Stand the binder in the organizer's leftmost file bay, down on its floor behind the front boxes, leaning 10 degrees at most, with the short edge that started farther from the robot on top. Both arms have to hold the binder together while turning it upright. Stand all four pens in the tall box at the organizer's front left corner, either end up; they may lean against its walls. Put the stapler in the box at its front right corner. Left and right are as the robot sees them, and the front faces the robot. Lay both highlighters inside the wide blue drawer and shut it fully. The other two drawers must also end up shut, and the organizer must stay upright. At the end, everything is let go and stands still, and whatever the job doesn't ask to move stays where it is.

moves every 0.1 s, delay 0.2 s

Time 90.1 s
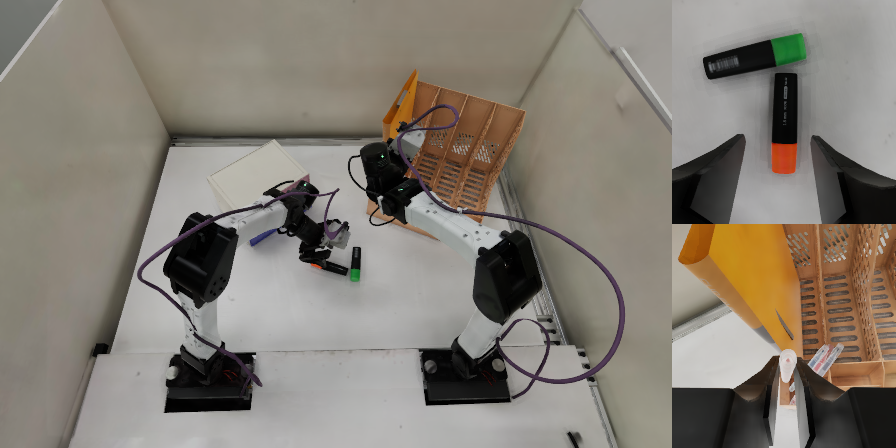C559 R541679407538527588588520456010 L501727361566573480469502405056

R509512497500506499490 L501501494497502501500
R510512496499505499490 L501501495498502500500
R510512495499505499490 L503498498
R510512495499505498490 L503495501
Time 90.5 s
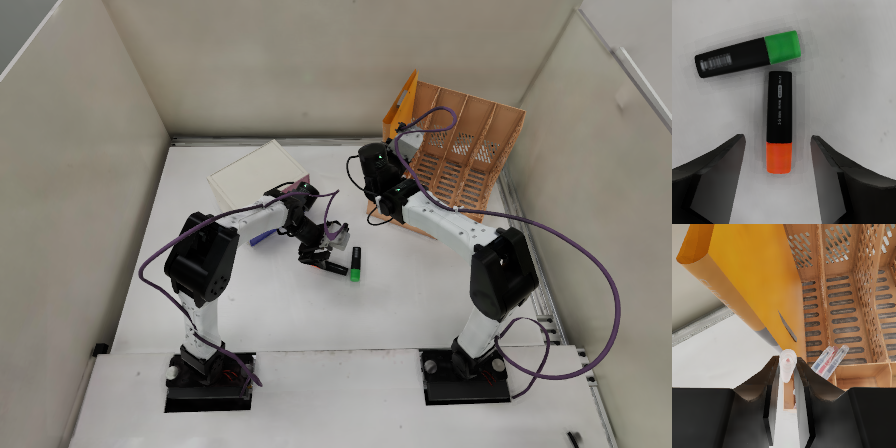C559 R541680408539526589587521456010 L500728359564573477468499405056

R510511495499505498490 L503495502
R510510495499505498490 L503496502
R509509496498504499490 L503497501
R506505497499503499490 L502497501
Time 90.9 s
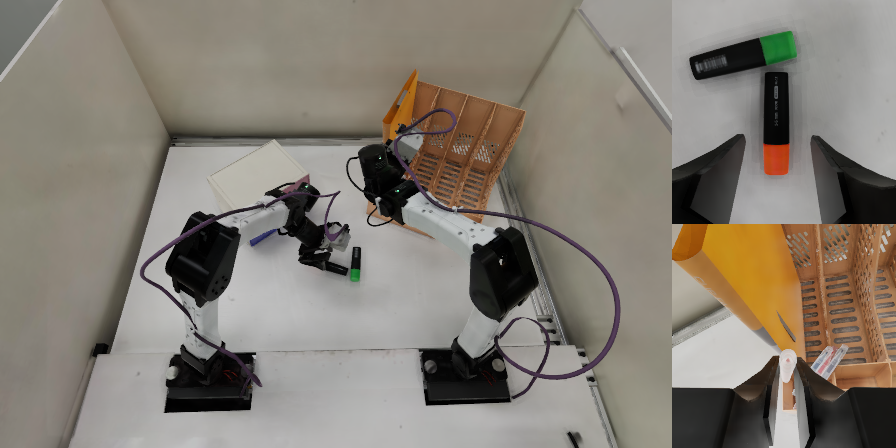C559 R542681408540526588587521454010 L501728359564573478467500405056

R504503498 L502497500
R502503498 L502498500
R501503498 L501498499
R500502499 L501498499
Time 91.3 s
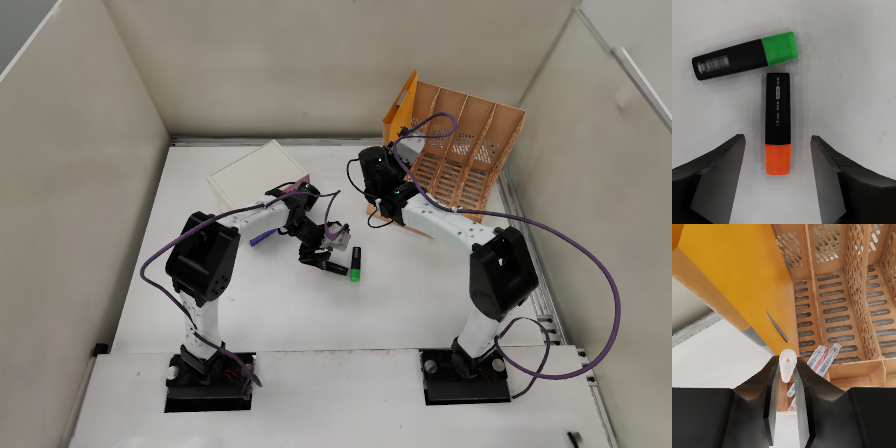C559 R543682407543525587585521452010 L501728359564573478467500405056

hold
hold
hold
hold
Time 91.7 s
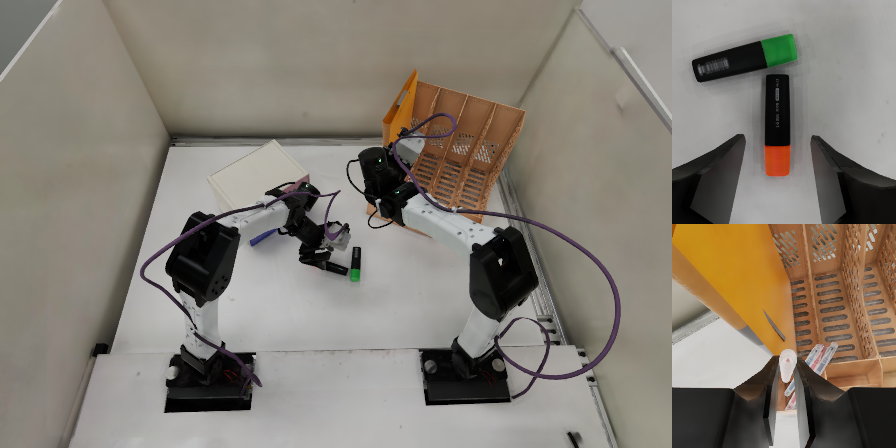C559 R544683407543526586585520452010 L501727359565573477467500406056

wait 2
R497502503502499502509 L503503503501500499500
R495504506503499503500 L505508507502500498500
R494515508503499503500 L505516506
R493523511504499503500 L504524505
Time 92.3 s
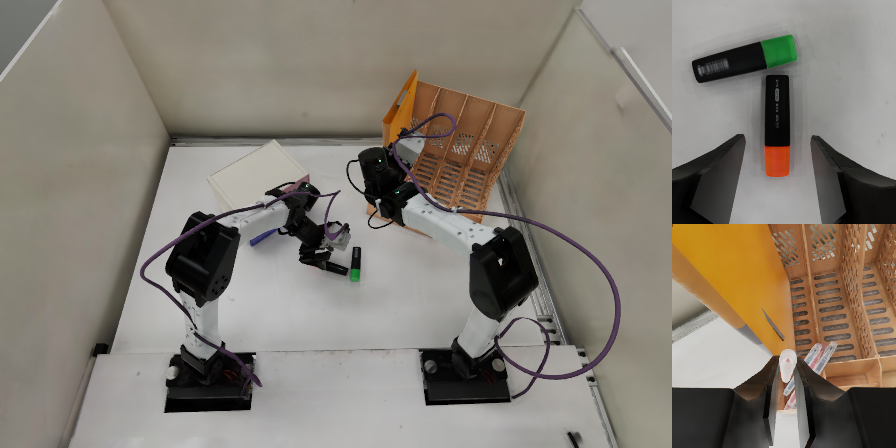C559 R544683407543526586585520451011 L501727359565572477467500406056

R493533512503499502500 L501531501499500501500
R493537512502499502500 L498536496497500502500
R494531512502499502500 L496534493496500503500
R495526511502499502500 L495530491497500503500
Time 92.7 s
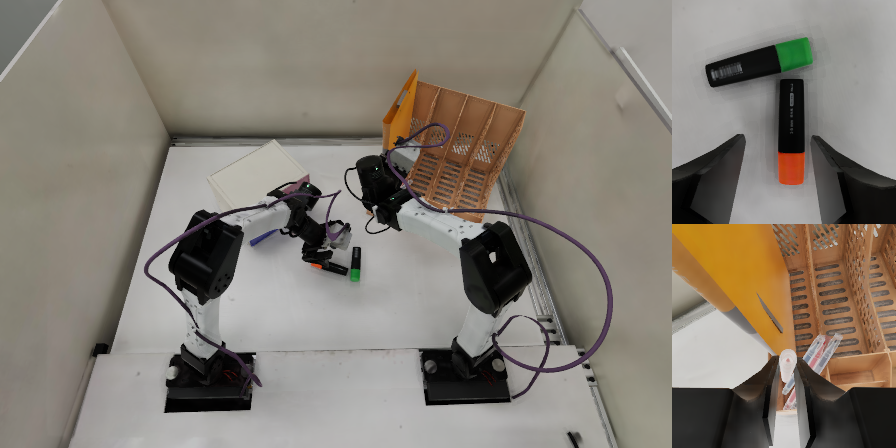C559 R543694409543527586585518451011 L503731362567571479467503406056

R496518509503499502500 L496522492497500502500
R497516507 L496518493
R499513505 L496516494498499502500
R499509504500499500500 L495516493497499502500
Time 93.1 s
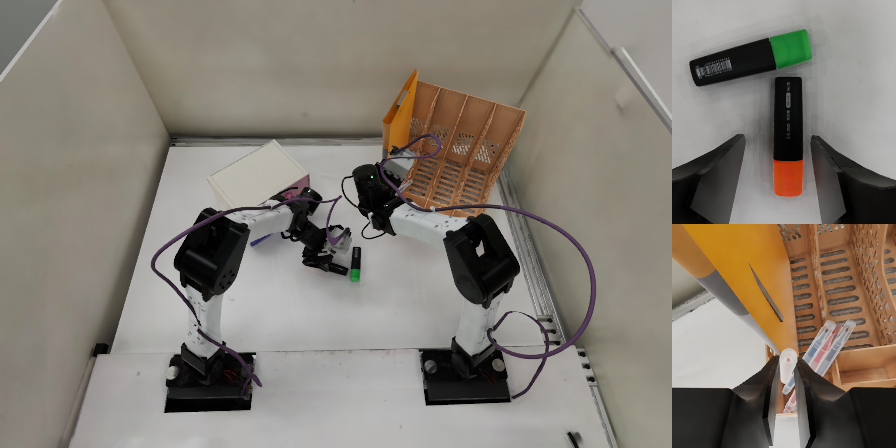C559 R542702411543526586585520451011 L503735361566572478467502406056

R499504504 L495516492497499502500
R499501504 L495515492497500503500
R499500503 L495514493497500503500
R499500503 L497509496
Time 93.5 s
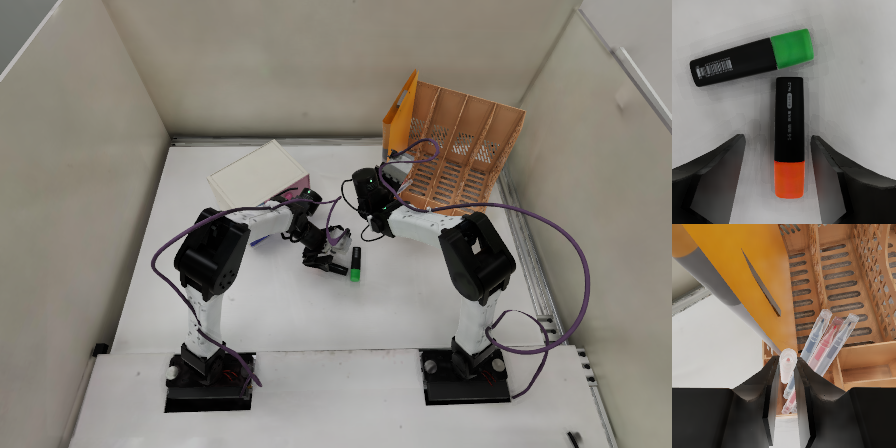C559 R542704411543527586585519451011 L502736361566572478467502406056

R499500503 L498505498
R499500503
R499500503
R498500503
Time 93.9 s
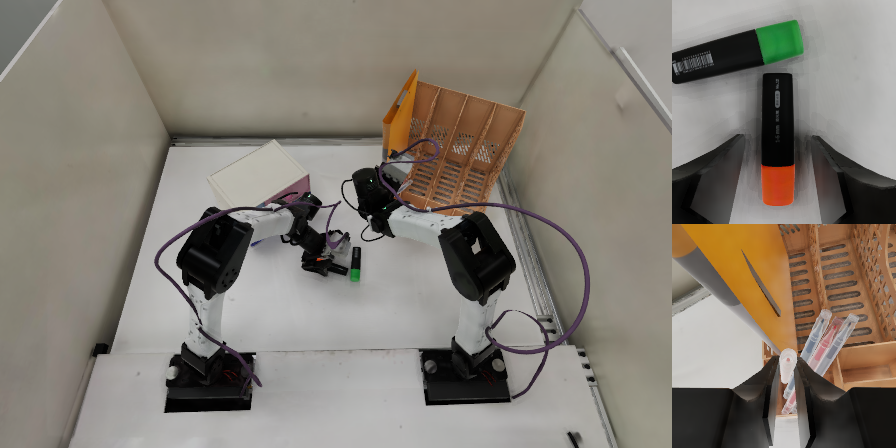C559 R542704411544527586585519451011 L502739359565572477467499406056

R497500502
R497499501
R498498501
R498498500
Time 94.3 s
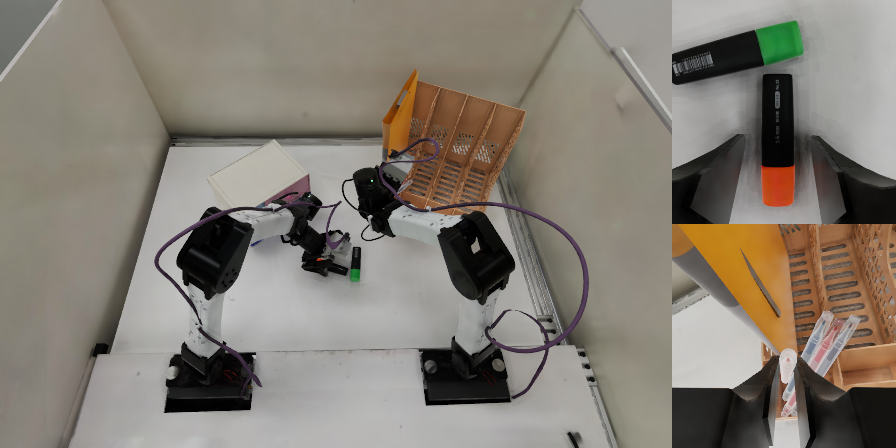C559 R542705412543527586585519451011 L502739359565572476467500406056

R499498500
R499498500
R499498500
R499498500
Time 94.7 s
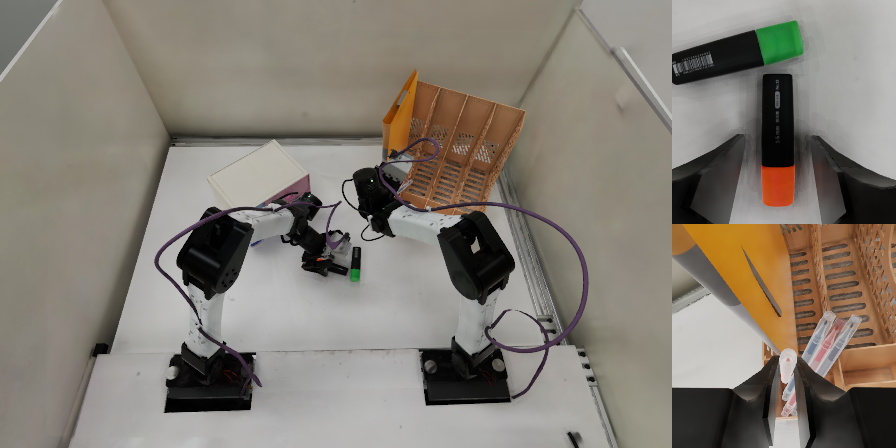C559 R542705412543527586586519452011 L502739359565572477467500406056

R499498500
R499498500
R499498500501500501515 L500499501500499500460
R499498500501500501515 L500499500500499500460
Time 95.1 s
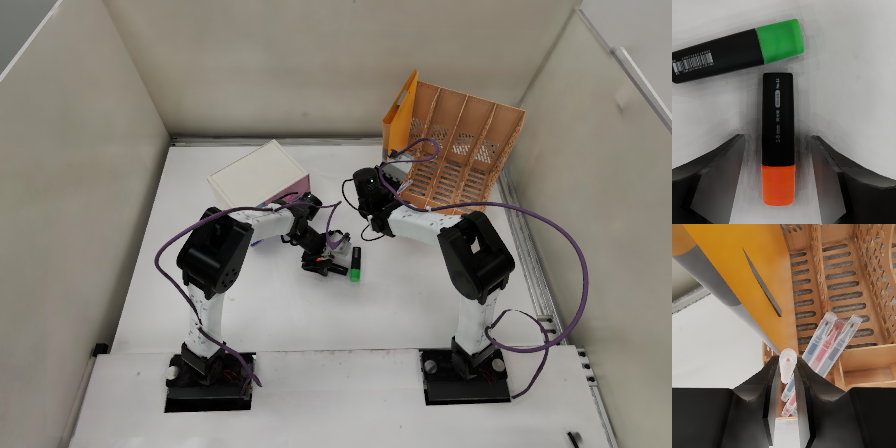C559 R542705412543527586586519452012 L502739359565573477467500406052

R499498500501500501512 L500499500500500499460
L500499500500500499474
L500499500500500499474
L500499500500500499474
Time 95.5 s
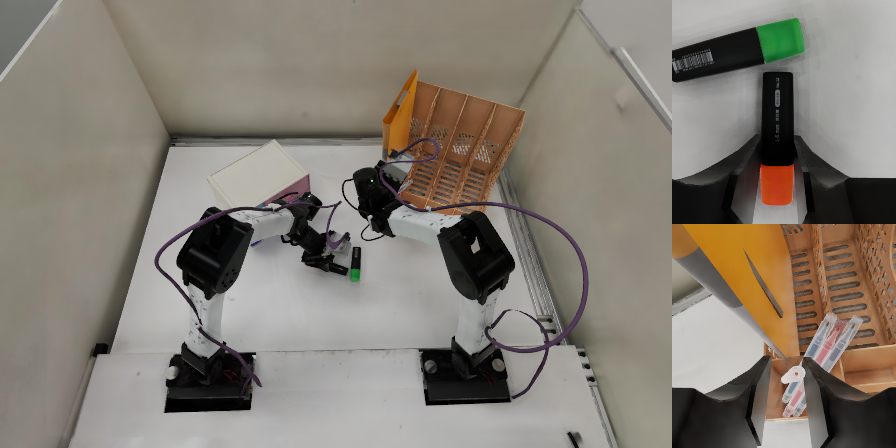C559 R542705412543526587585520452025 L502739359565573477467499406027

R501499498499500500500 L498496498499500500490
R501498496498500499500 L496493495497500501490
R502492493497501498500 L495481498498497502490
R503486490497501498500 L494469502499495502490
R502475488 L470460505499482504490
R502462487 L447452511500470506490
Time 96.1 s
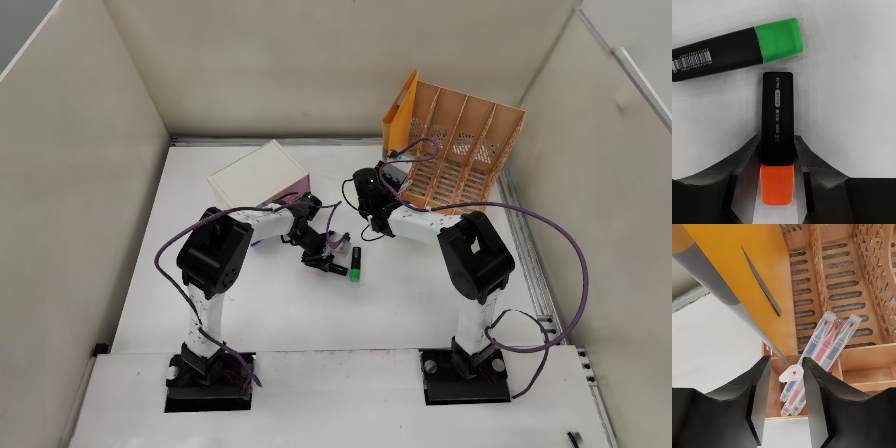C559 R542706411543528586586517451025 L501738358564573476468496405027

R503456485500501500500 L427448510500459507490
R503457482499501499500 L415452507497452509490
R483455476500493503506 L418457506497452508490
R463453470502484507506 L423461507498453507490
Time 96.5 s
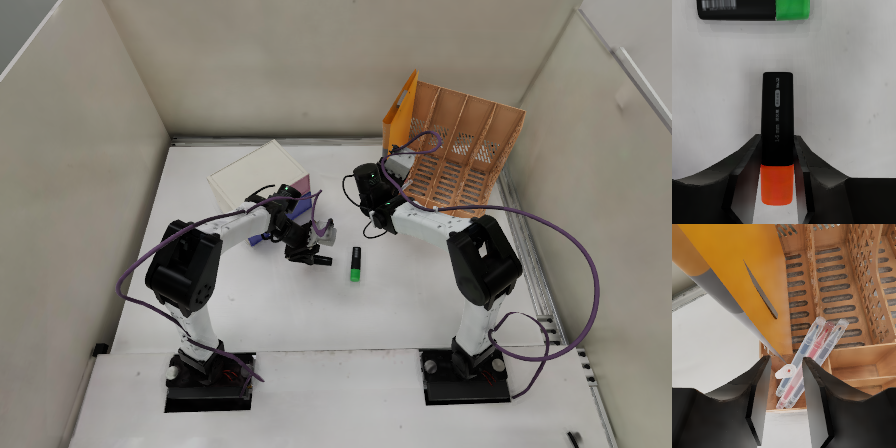C559 R542696408542529586586516452026 L481722362564577502506497400027

R436464462504472513510 L431469506499459505490
R418475457505463518506 L438475505499463504490
R411495457506455522510 L455484502499474503490
R407509460507450525506 L469490502499482502490
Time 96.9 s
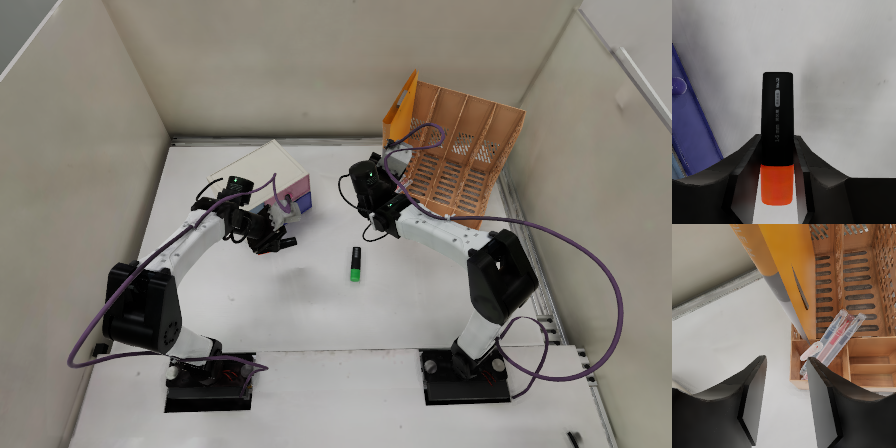C559 R528685399521528594592527471036 L462711365557578526541500409027

R411524469507448526508 L483496500499490501490
R415529474508447526500 L490498499499494501490
R421540480504451521500 L493498499500496501490
R427557482500454514500 L494498499500497501490
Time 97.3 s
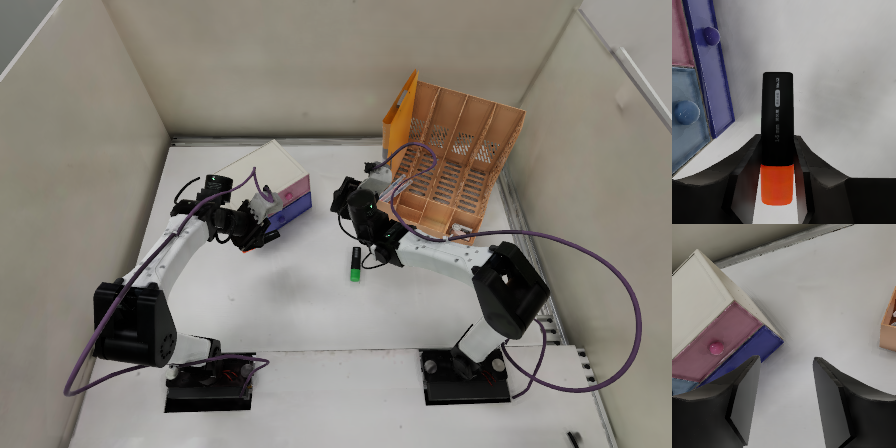C559 R505695389473526593588546513045 L456709366552579532553499415027

R433562481497460507500 L494498500
R437558478495465504500 L494498500
R443540489498474503500 L495498500
R445521502502482505500 L497498500
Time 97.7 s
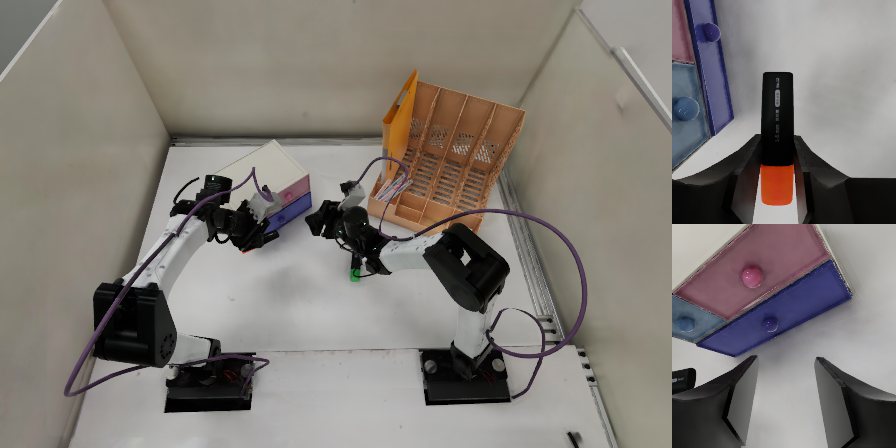C559 R487721384440531573575555538045 L455709366552579533554499416027

R457506509504489505500
R469502510505493504500
R482499505504495503500
R489496502504496502500
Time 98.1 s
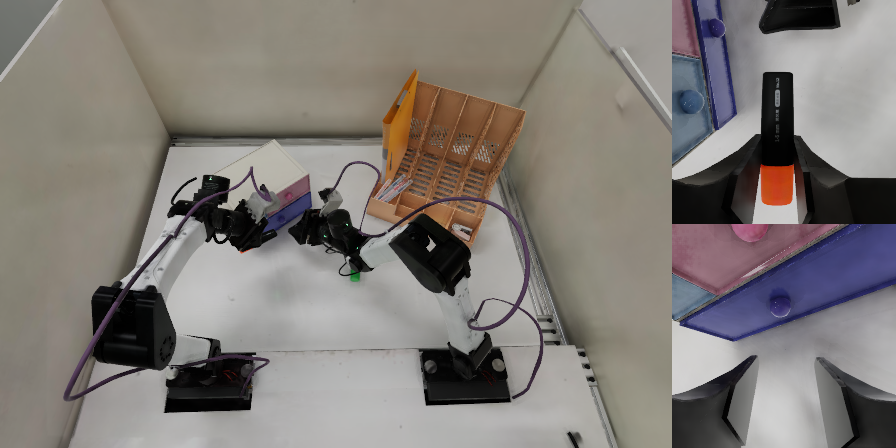C559 R475729387431531565568557545045 L454709366551579534555500417027

R492495500503496502500
R493495499503497502500
R493495499503497501500
R492495499503497501500
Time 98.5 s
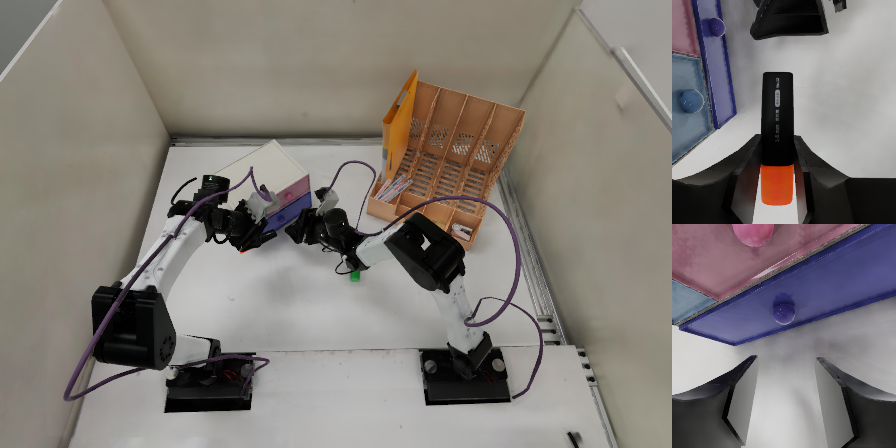C559 R473729387430530564567558546045 L454709366551579534555500417027

R494496500503498501500
R496498500
R498501498
R499502498
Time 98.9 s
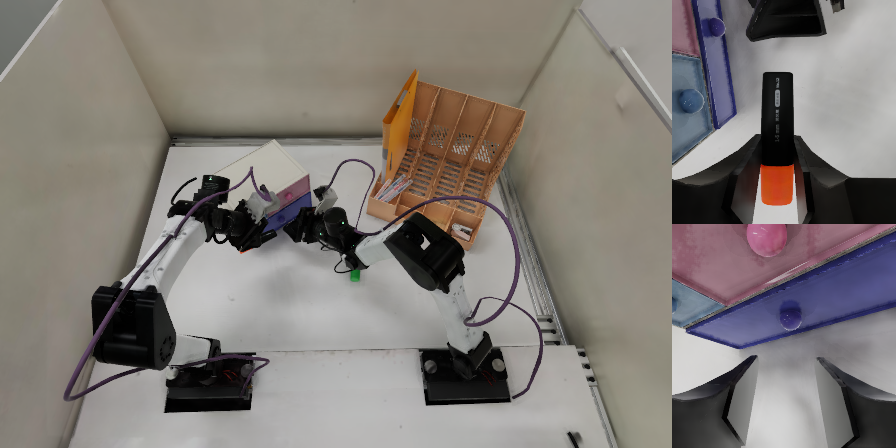C559 R472727388428527564566557549045 L454709366551579534555500417027

hold
hold
hold
hold
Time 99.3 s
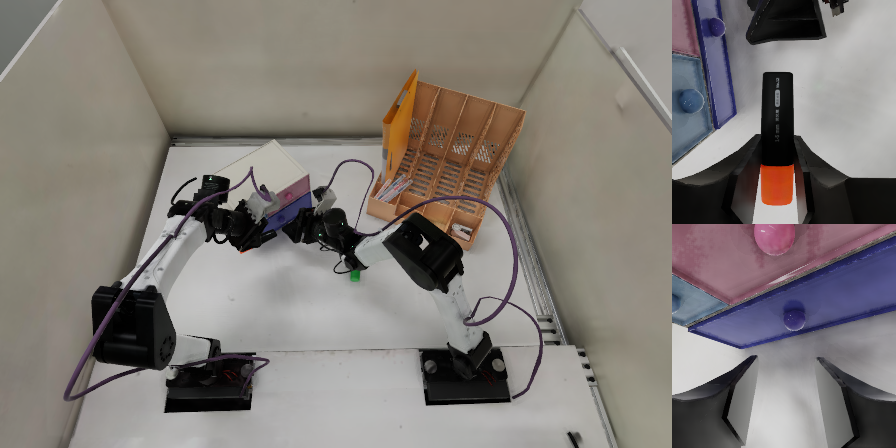C559 R472727387428527564565557550045 L454709366551579534555500417027

R499507504498500499500
R498512507
R493512513
R490510516
R489504517
R490500517
R494501514
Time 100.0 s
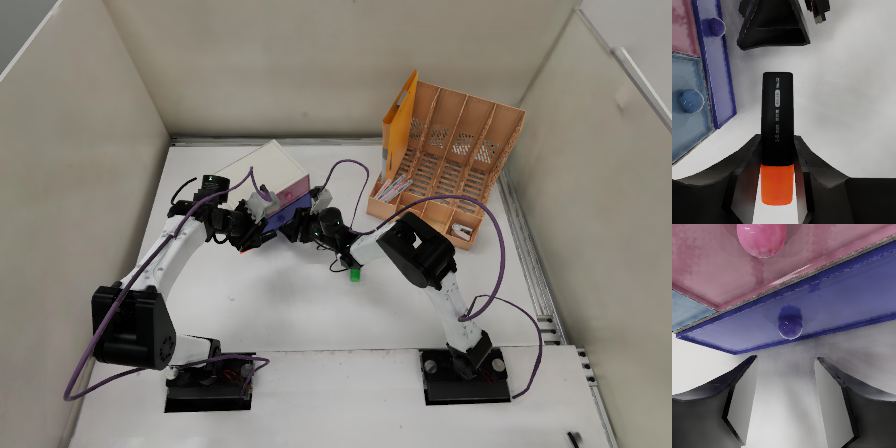C559 R467730391427526563565557551045 L454709366551579534555500417027

R497504512
R500507509497501498500
R502508508497501497500
R503507508498501498500
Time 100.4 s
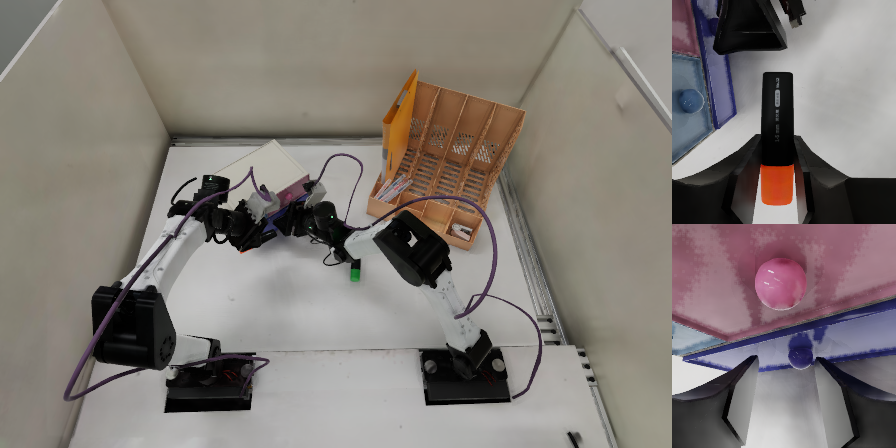C559 R464728394426525563564557551045 L454709366551579534555500417027

R503505508498501498500
R504504507
R505504506
R506504506
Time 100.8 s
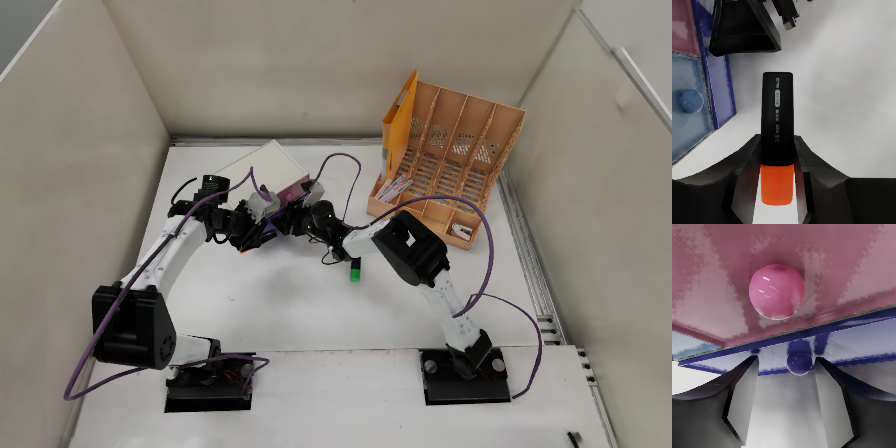C559 R463729395426525563564557551045 L454709366551579533555500417027

R506504506
R506504506
R505504505
R505503504
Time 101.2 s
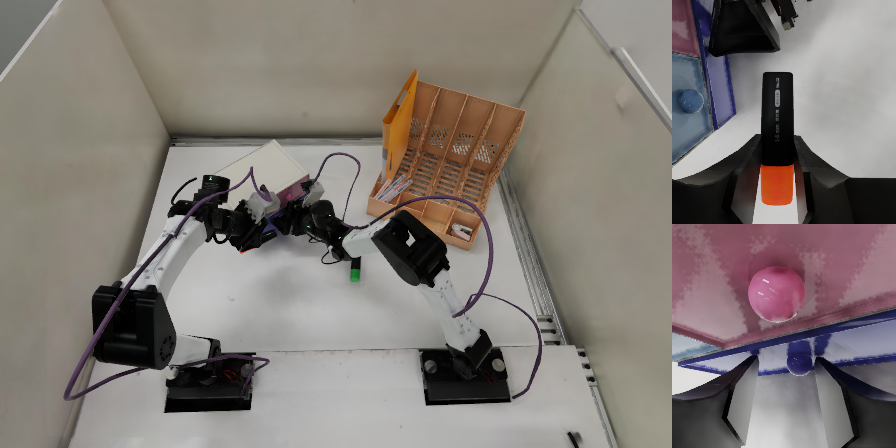C559 R464729395427526563564557551045 L454709366551579533555500417027

R503502502
hold
hold
hold
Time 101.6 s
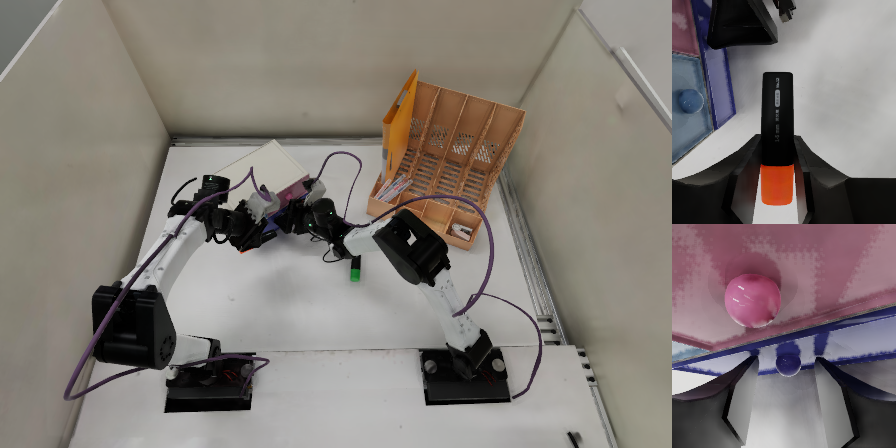C559 R465730396428528563565557550045 L454709366551579533555500417027

hold
R499499499500500500460
R499500499500500500460
R499500500500500500466
R499499500500500500480
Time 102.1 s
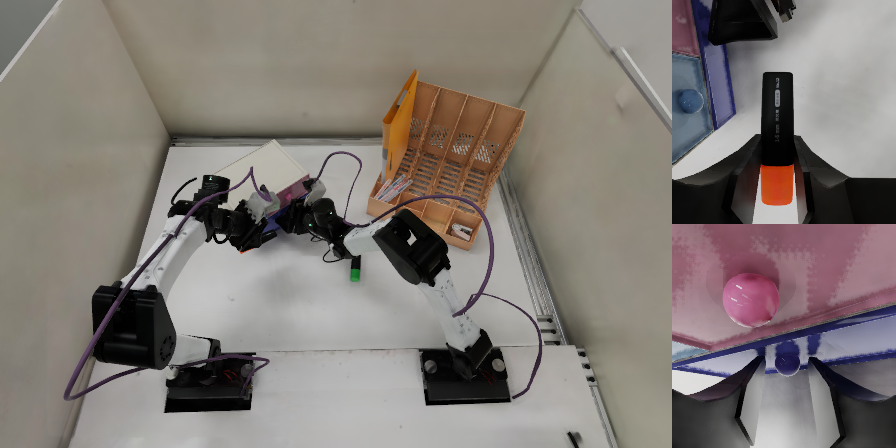C559 R465730396428528563565557550020 L454709366551579533555500417027

R499499500500500500480
R499499500500500500480
R502496496501500501490
R505493492502500502490
R512494484502500502490
R518494477502500502490
R524494470 L504499500499500502490
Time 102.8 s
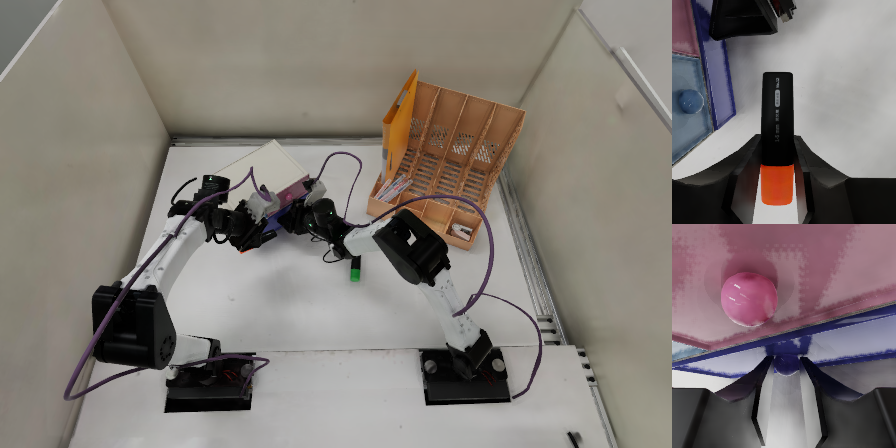C559 R465730395427526563565557550020 L454709366551579533555500417027

R526494468 L507498501498500503490
R526495467 L521494511498504505490
R525495467 L533489521498507507490
R524496468 L539494532501508506490
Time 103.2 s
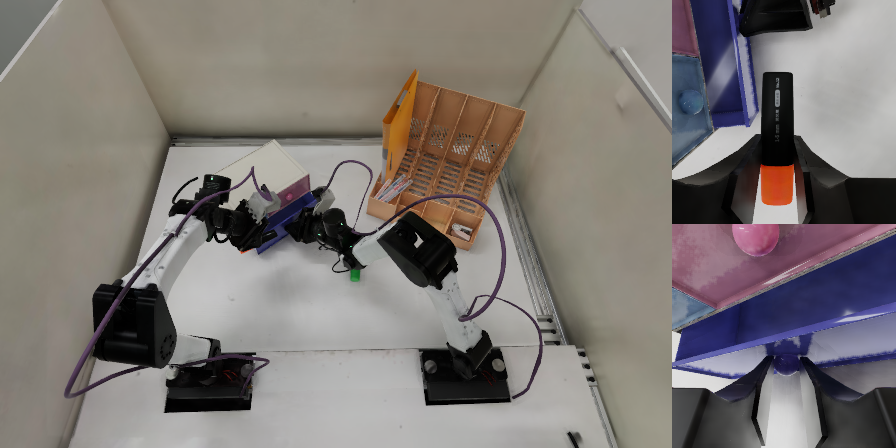C559 R472730387427525563564557551020 L456709366550580532555499416027

R523497470499501499490 L537503537503507504490
R521498474 L520514521501503504490
R519499477 L507518510500500503490
R514499481 L501510503
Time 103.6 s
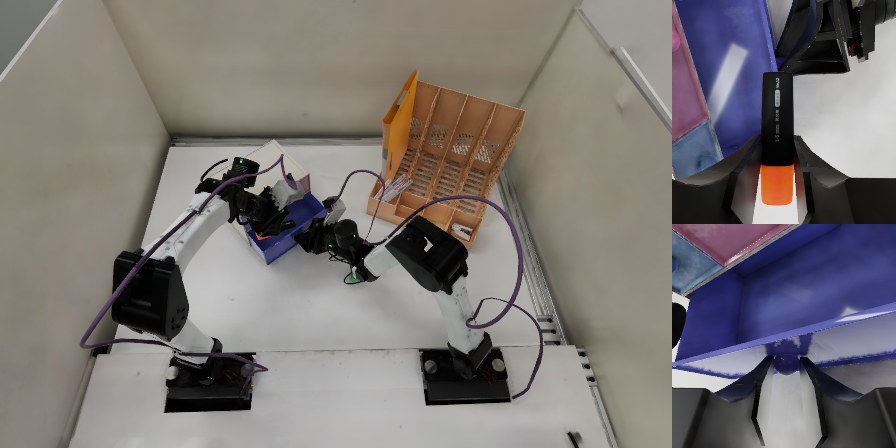C559 R479730379427526563564557551020 L468710375550583526546500411027

R512499484498501499490 L500504501
R508499489 L499505499
R506499491 L499505497
R505499492 L499505496
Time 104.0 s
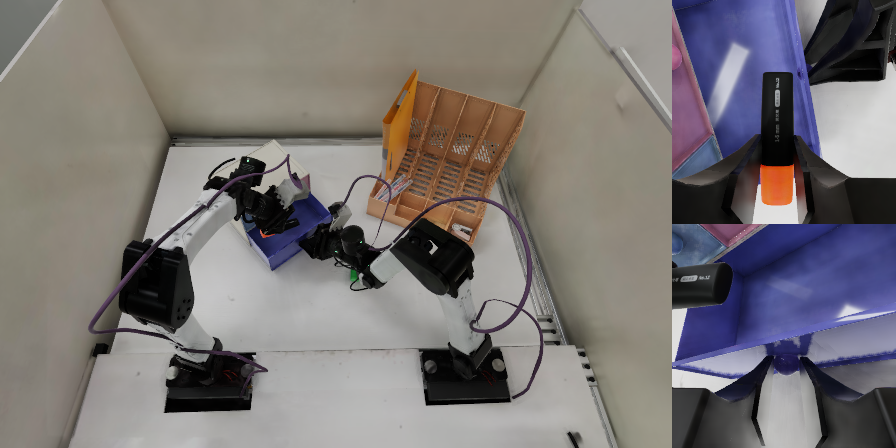C559 R482730376427526563564557551020 L468711377550582527546501411027

R505499492 L499505496
R505499492 L500502497
R504499494
R502499497 L501497500
